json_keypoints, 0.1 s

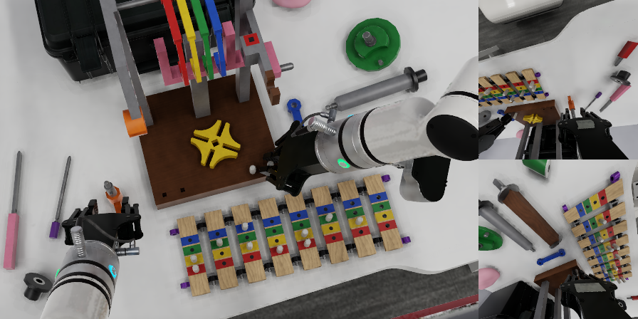R 362 -45 42, 28 42 -86, -86 50 -4, 14. L 355 166 53, 63 -12 -77, 19 98 0, 35. Camera 110 69 822, 32 -9 -94, -27 -96 0
{"right": {"points": [327.4, -95.3, 145.7, 376.0, -53.7, 42.9, 347.1, -36.8, 41.5]}, "left": {"points": [279.6, 180.4, 145.4, 360.7, 193.3, 53.6, 350.2, 138.9, 53.4]}}

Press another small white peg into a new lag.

{"right": {"points": [328.5, -95.1, 144.1, 376.8, -53.3, 41.3, 348.7, -36.8, 39.9]}, "left": {"points": [279.6, 180.3, 145.4, 360.8, 193.6, 53.6, 350.2, 138.5, 53.4]}}
